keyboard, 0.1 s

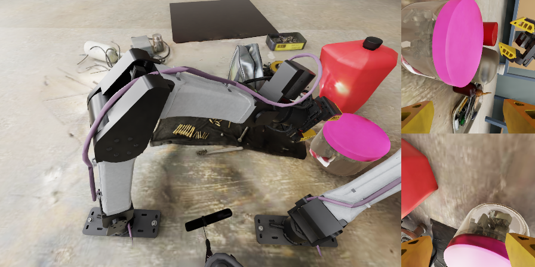R 594 374 334, -14 91 38, 5 39 -92, 60. L 308 366 309, 91 42 4, 42 -91 3, 59. Camera 553, -1 79 61, 100 1 0

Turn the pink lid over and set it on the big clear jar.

R> x1 L> r1
